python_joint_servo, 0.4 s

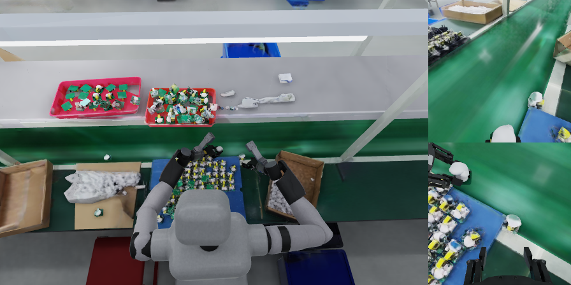R joints 9 55 -20 -110 51 55 3, 471 -231 104, 56 30 -77, 49 -87 2, 55. L joints -35 12 41 -69 -12 30 -33, 565 -64 78, 43 -71 -56, -86 -52 -1, 36. Camera -124 -2 1318, 51 -3 -86, -4 -100 1
right.servo_j([0.165, 0.953, -0.340, -1.918, 0.883, 0.958, 0.053])
right.gripper.move(0.055)
left.servo_j([-0.616, 0.211, 0.711, -1.204, -0.217, 0.519, -0.585])
left.gripper.move(0.036)

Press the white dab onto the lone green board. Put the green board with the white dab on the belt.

right.servo_j([0.168, 0.522, -0.257, -1.883, 1.019, 1.104, -0.596])
right.gripper.move(0.056)
left.servo_j([-0.586, 0.087, 0.550, -1.081, -0.227, 0.556, -0.257])
left.gripper.move(0.000)
